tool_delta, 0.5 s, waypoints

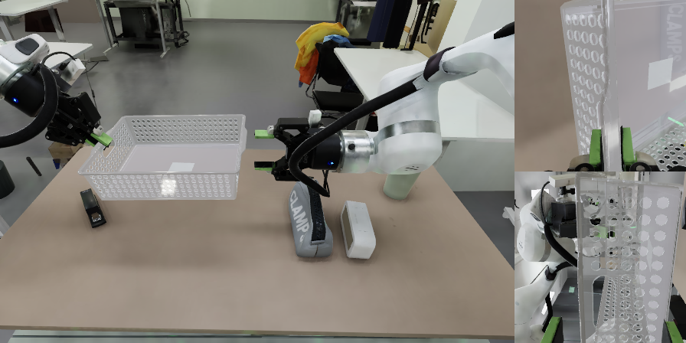R 5 331 484, -100 1 2, 1 100 -1, 70. L -306 323 490, 68 73 -1, 73 -68 -2, 12. Camera 566, 1 62 78, 100 -2 0

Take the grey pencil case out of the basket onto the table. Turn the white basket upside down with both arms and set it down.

R502492516501500499499 L500500500500500500488
